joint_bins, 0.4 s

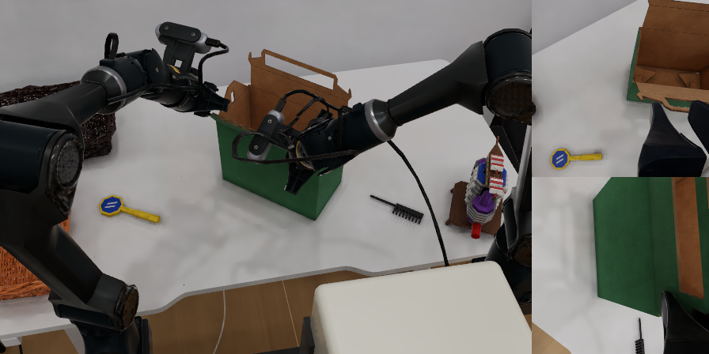R joints 69 102 -56 -58 51 51, 256 -33 234, 64 -4 -77, 63 -54 55, 2. L joints -24 80 -51 -17 23 21, 339 125 315, 55 -38 -75, -55 -83 1, 29. Camera -399 157 989, 63 -12 -77, -19 -98 0

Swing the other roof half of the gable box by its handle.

127 128 127 129 129 126 0 116 159 91 154 131 96 19
